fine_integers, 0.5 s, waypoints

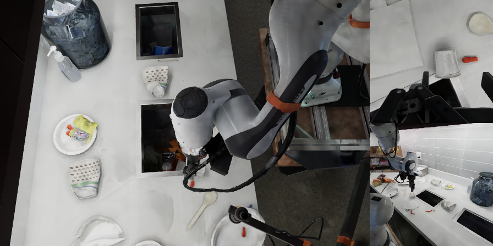R 392 321 99, -8 13 -99, 36 93 9, 71. Camera 431 499 904, 0 -36 -93, -100 0 0
39190,32145,9912,-5527,-29792,-1678,7109

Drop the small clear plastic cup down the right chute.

41252,32026,8958,-3770,-30320,-195,7049
